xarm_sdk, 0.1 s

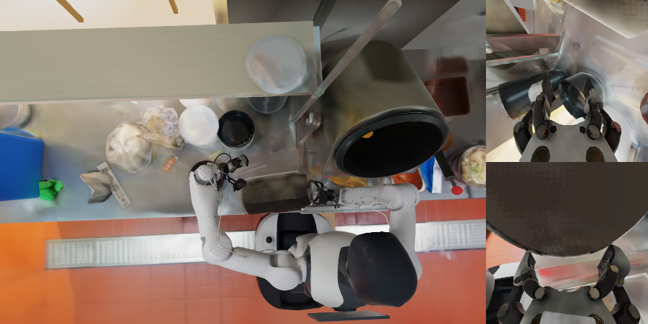R 296 62 111, 15 96 -23, 99 -15 2, 121. L 451 396 242, 26 -73 -63, -39 51 -76, 56. Camera 367 400 1579, 7 0 -100, -3 -100 0
right.set_servo_cartesian([296.2, 61.7, 110.6, 174.3, -76.4, 87.2])
right.set_gripper_position(850)
left.set_servo_cartesian([450.9, 396.5, 241.8, -129.3, -8.8, -153.3])
left.set_gripper_position(392)

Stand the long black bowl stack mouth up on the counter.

right.set_servo_cartesian([289.9, 60.4, 96.7, 176.2, -75.5, 85.6])
left.set_servo_cartesian([427.2, 414.5, 241.5, -124.7, -4.5, -155.4])
left.set_gripper_position(385)
